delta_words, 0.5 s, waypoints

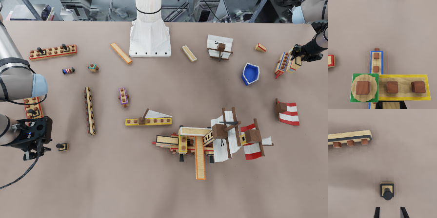R -430 614 118, 0 100 -1, 20 -1 -98, 35. L 773 610 605, 18 95 27, 85 -1 -53, 32. Camera 704, 4 91 42, 100 -5 0

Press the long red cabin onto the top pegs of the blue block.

R up 1 open 1 L left 7 down 2 away 6 tipaway 0 close 32
